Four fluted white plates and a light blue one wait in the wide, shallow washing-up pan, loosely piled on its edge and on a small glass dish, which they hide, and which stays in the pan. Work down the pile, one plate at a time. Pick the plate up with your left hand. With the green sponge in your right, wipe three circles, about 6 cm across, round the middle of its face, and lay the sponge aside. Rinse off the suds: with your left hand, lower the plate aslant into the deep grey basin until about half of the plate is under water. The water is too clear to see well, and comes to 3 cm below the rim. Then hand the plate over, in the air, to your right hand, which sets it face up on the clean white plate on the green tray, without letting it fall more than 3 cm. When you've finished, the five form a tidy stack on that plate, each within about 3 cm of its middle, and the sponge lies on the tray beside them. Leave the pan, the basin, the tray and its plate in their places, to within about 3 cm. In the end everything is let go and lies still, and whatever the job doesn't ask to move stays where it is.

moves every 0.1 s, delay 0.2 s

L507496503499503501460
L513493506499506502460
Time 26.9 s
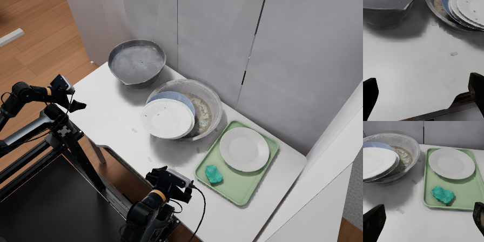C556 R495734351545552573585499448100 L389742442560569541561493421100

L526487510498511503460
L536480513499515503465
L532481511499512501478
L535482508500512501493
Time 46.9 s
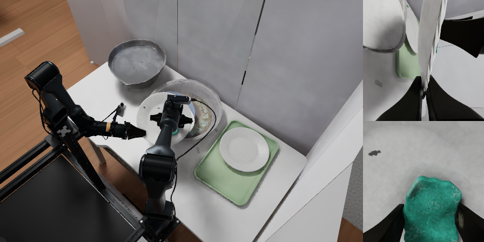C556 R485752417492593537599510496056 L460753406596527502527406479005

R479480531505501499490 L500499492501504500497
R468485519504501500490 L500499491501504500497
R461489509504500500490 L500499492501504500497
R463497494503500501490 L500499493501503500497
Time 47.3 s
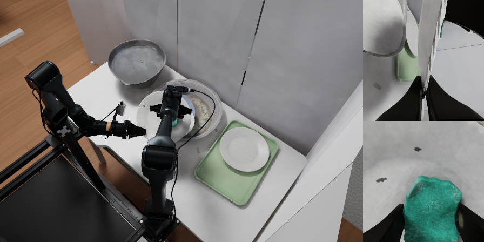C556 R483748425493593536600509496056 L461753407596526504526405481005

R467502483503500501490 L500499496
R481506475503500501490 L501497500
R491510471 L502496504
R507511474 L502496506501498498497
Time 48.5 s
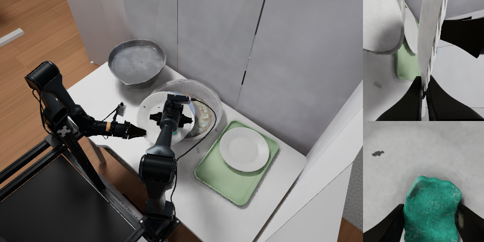C556 R485751417491592538599512496056 L461752406597526502525406479005

R480482531504501497490 L499502490500504501496
R469486520505501498490 L499503489500505502496
R462490510505500500490 L499503490501505502496
R463497495504500501490 L499503492501504502497
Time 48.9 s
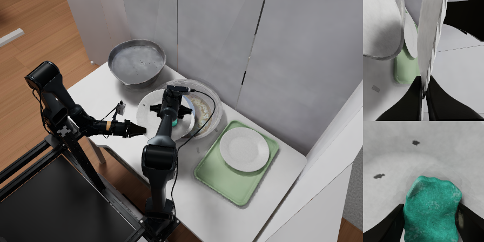C556 R483749425493593535600509495056 L461752407597525505525405480005

R466502485504500501490 L499501495
R479506477504500501490
R490509473503500501490 L501497504
R506511475 L502497508500497498497
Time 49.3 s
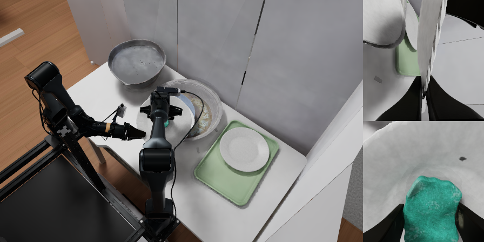C556 R475749422495593537600508495056 L460753403596527499526406479005

R518512476 L502496510500496498496
R528510487 L502496510499496498496
R535506496 L502497509499496498496
R533500510 L501497507499497498497
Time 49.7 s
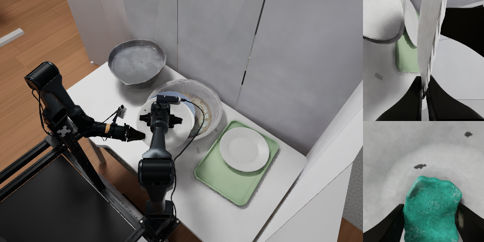C556 R476751415493591540599510495056 L460754402596528497526406477005

R528496520 L500499502
R516491529 L499501499
R507487534 L499502496
R492485533502500498490 L499502493
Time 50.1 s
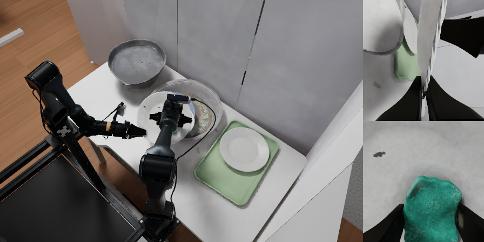C556 R484751418491592538599511495056 L461752406597525502525406479005

R481483531504500498490 L498503490500504502496
R470486521505501498490 L498503489501504502496
R462490511505500500490 L498503491501504502496
R463497496504500501490 L499503493501503502496
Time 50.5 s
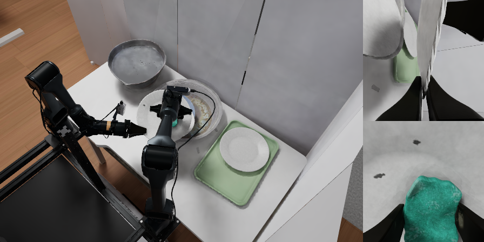C556 R484749425493593535600509495055 L461752407597525504525405481005

R465501486504500501490 L500501497
R479506477504500501490
R489509473503500501490 L502497505
R505511475 L503497508500497498496
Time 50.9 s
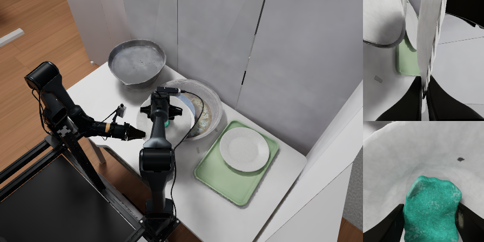C556 R475749422495593537600508495055 L460753403596527499527406479005

R517513476 L503497510499496498496
R528510486 L503496510499496498496
R535507496 L502497508499496498496
R533501510 L501497506499497499496
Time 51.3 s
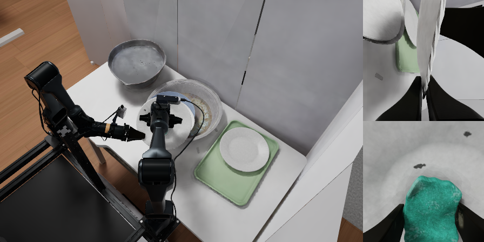C556 R476751416493591540599510495055 L460754402596528497526406477005

R528496520 L500499502
R517492526
R508489528 L499501496
R503488527502500498490 L498502494
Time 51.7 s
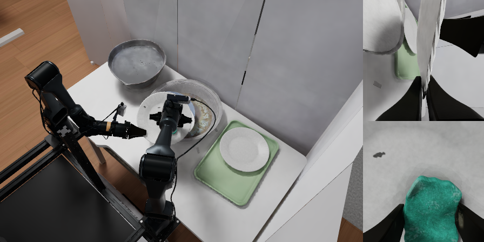C556 R484752418491592538599511495055 L461752406597526502526406478005

R502489522504500498490 L498502491500503501496
R498490519505501498490 L498503491500504501496
R494490518505501498490 L498503491501504501496
R491490517505501498490 L499503493501503501496
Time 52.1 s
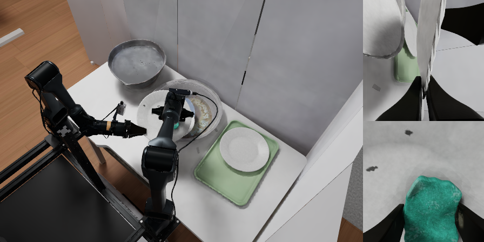C556 R486751423492593535599511496055 L461752407597525504526405480005

R490489517505500499490 L499502494501503501496
R489490516505500500490 L499502496
R488490516505500500490 L499502497
R487490516505500500490 L500502498
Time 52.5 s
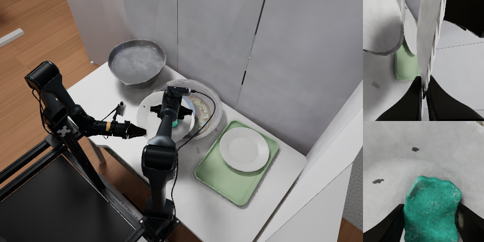C556 R485750424494594535599509495055 L461752406597525502525405480005

R488490515505499500490
R489491514505499500490
R491492512505499500490
R492493511504499500490
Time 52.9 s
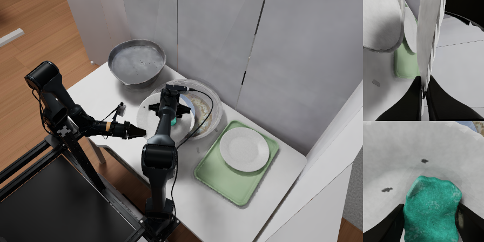C556 R483749426494593535599508494055 L460752405597526501525405480005

R493493511504499501490
R493493511505499501490
R493493511505499501490
R493493511505500501490
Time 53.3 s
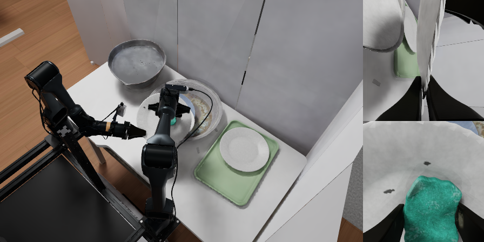C556 R483749426494594535600508495055 L460752405597526501526405480005

R493493511505500501490
R490486504505500501490
R487480496505499501490
R486472488505499501490
R488467481504499500490
R502473477501501500490 L498499516496494503496
R515480474500503500490 L497499530492490505496
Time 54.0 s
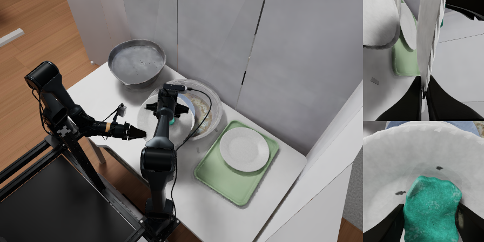C556 R481745423494593536599509495055 L461751402597524498523406476005

R526488473498504499490 L495499542489488509496
R533493473497505498490 L493502549487486511496
R533493475498504498490 L491505549486486513496
R534495476498504498490 L490507549485485514496
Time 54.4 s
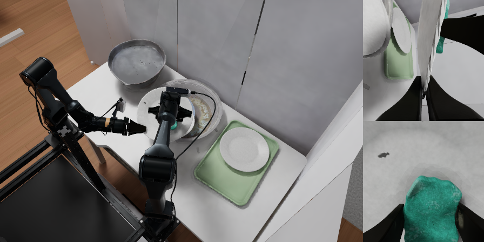C556 R486742415495594533599508491055 L461745407597522500522405479005

R534497477498504498490 L489507550483485514496
R534499478498504498490 L488507550482485513496
R534502479498504498490 L486508549482486513497
R534504480498504498490 L485508547482486513497
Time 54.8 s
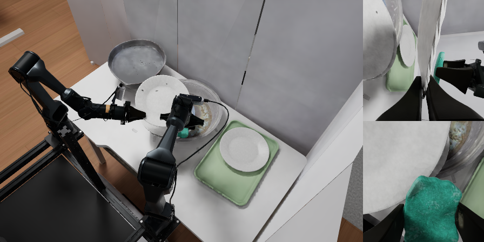C556 R498744406498596526599506485055 L460740421595529508530405492005

R534506481498504498490 L485507546481486512497
R532511483497504498490 L484507544480487511497
R530516484496503499490 L483507543479487511497
R530521486495503499490 L483506542478488510497
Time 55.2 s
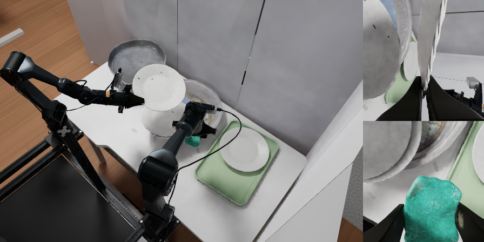C556 R509748398500598521598505479055 L458736436591537516537407506005

R529525489496503498490 L482506540478488509497
R528527491496503497490 L482506539477489508497
R528529492496502497490 L481506537477489507497
R527530492496502497490 L482505535477490505497
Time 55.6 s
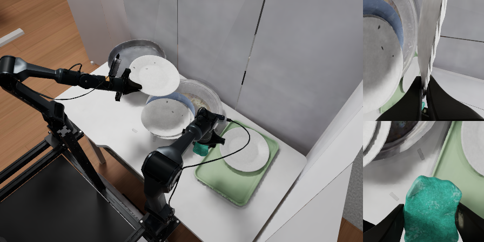C556 R518757392499599513596505474055 L454733451586546522541412521005

R526531493496502497490 L482505534477491504497
R525532493496502497490 L483505533477491503497
R523533494497501497490 L483507532476492503497
R522533495497501497490 L483509532475492502497
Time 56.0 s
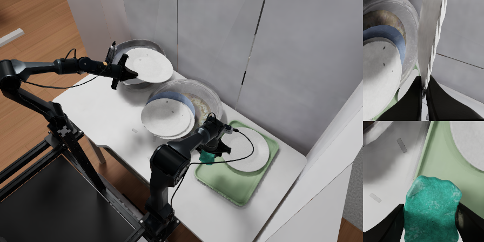C556 R525769387498600505595503470055 L449730466582552525542417535005

R521533496498501497490 L484509531475493501497
R517529498499500497490 L485509530474493500497
R513526500500500497490 L485509529474493499497
R511523502501499497490 L485510529474493498497
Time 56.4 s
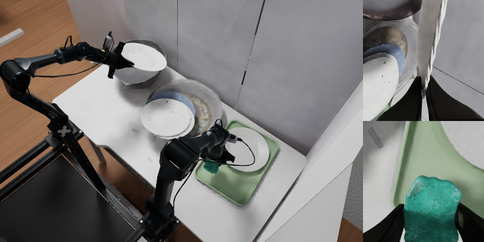C556 R530782384497600499594502467055 L444729481577558525542424549005

R509519503501499497490 L486511526474493497497
R508515504502499496490 L488511522475494496497
R507510505502499496490 L491510516477495496497
R506507506502499497490 L493508511479496495497
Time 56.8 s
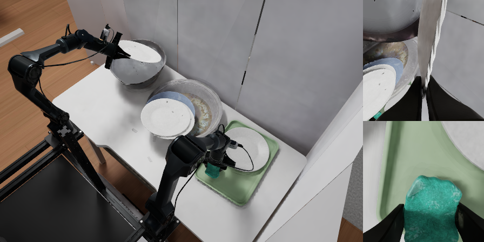C556 R531791382497600498594502467055 L438730494574563522541432561005

R506504506502500497490 L495506505480496495497
R506503505502500497490 L496506502481496495497
R505503505502500497490 L498506500482496494497
R505503505502499497490 L498507499483497495497
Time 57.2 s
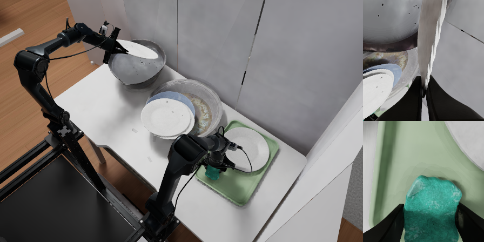C556 R531795382498600498595501468055 L435731501573566519539437567005

R505502505502500497490 L498507499483497495497
R506502506502500497490 L498506498484497494497
R506502506502500497490 L498506498484497494497
R505501505502500497490 L499505497484497494497
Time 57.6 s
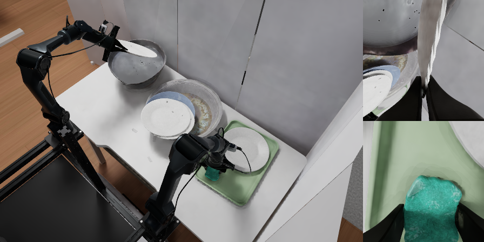C556 R531797382498600498595501468055 L434732504573566517538440570005

R505499505502500497490 L501504494485497494497
R505498505502500498490 L502503492486497494497
R505497505502500498514 L503503490486497494497
R505497505502499498512 L503503490486497494497
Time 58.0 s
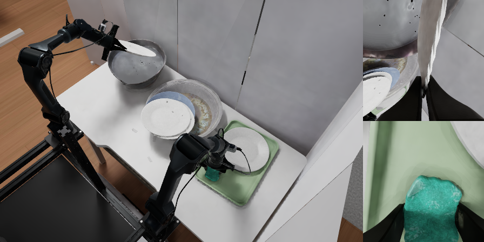C556 R531798382498600498595501468055 L433733506573567516538441572005

R505497505502500498508 L503503490486498494497
R505497505 L502503490486498494497
R504497504 L502503492488498495497
R503497504 L502502493492499496497
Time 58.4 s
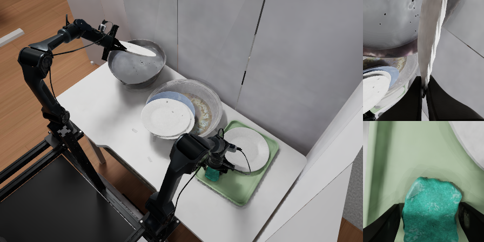C556 R532798383498600498595501468066 L433733506573566515536443574005

R503498503 L502502496495499498497
R502498502 L501502498
R501498501
hold
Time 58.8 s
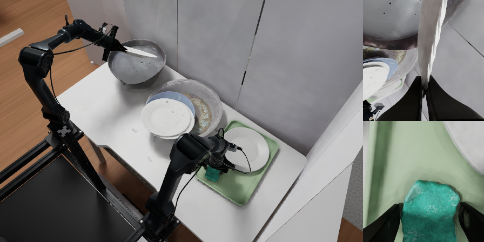C556 R532798383499600499595500468066 L433733505576565511533448579005

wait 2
R500491501 L500511500
R500482501 L500522501
R500475500 L500535502
R498472498 L500541505
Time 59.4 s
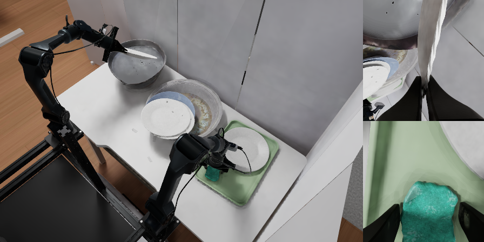C556 R533797384500600500595500468066 L434735504576565510533450580005

R497480497 L500530506503500501497
R496474498499499500474 L500525506503500501497
R496466499500498499474 L500523506503500500497
R497472499500498499486 L500517505503500500497
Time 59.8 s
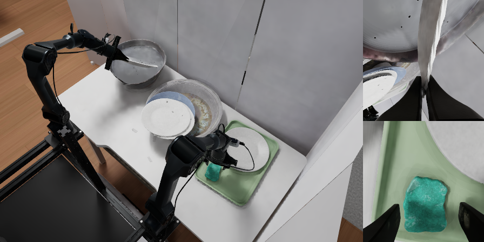C556 R534789384501600501595499467060 L434747503575565508534451581005

R497477503502494496500 L500518504
R496480507504489493500 L499519504
R496483511506486490500 L499514503
R497487512507484488500 L499508502
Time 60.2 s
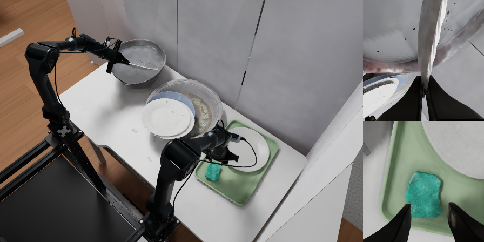C556 R534780385505600503595497470041 L434753504576565509533450580005

R498491513507484488500 L499502502
R498492513508484488500 L499500502
R498493514508485488500 L499489502
R498493514508485488500 L499477502
